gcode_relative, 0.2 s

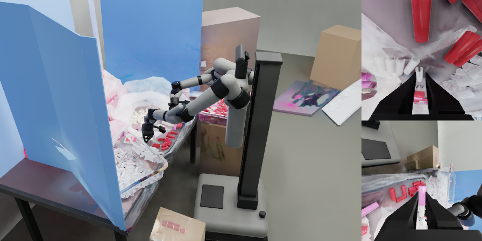R 349 -113 132, -15 80 -58, 22 60 77, 14. L 523 -19 14, 20 7 -98, -32 95 0, 21. Camera 78 1514 1246, 12 -82 -56, -99 -14 0

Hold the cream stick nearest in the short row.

T1 G91 G1 X0.0 Y0.0 Z0.0 A0.0 B0.0 C0.0 S0.0
T2 G91 G1 X0.5 Y0.9 Z-0.1 A0.0 B0.3 C0.0 S27.7
